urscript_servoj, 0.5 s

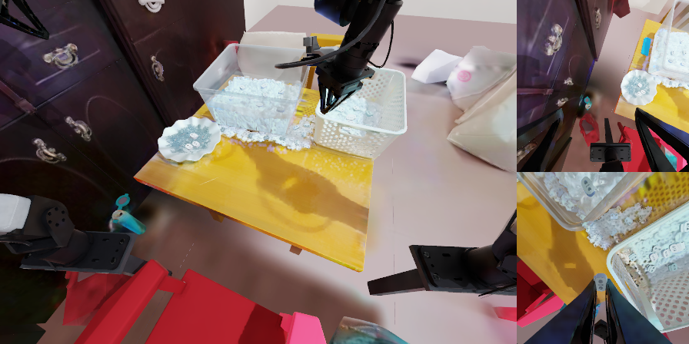R joints 40 112 104 -74 -5 4, 299 -128 156, 5 15 -99, 60 -80 -9, 15. L joints 12 77 99 -83 5 11, 280 445 318, 50 2 -87, 0 -100 -2, 98. Camera -83 0 424, 59 6 -81, 5 -100 -3
servoj([0.7024, 1.9606, 1.8232, -1.2979, -0.0835, 0.0729]) # right
rq_move(215) # right
servoj([0.2151, 1.3450, 1.7304, -1.4440, 0.0896, 0.1879]) # left
rq_move(0) # left

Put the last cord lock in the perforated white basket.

servoj([0.5058, 1.9809, 1.8550, -1.2826, -0.1617, -0.3104]) # right
rq_move(228) # right
